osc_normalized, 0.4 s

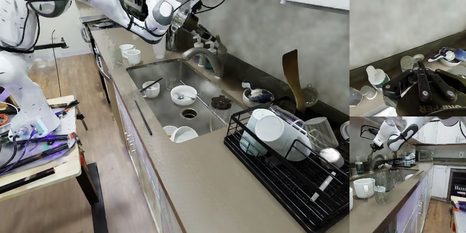R 864 -168 219, 78 -34 -53, -41 -91 -1, 0. Camera 298 -952 499, 33 71 -62, 91 -42 0

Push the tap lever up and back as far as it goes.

[0.065, 0.007, 0.035, 0.000, 0.000, 0.000, 1.00]
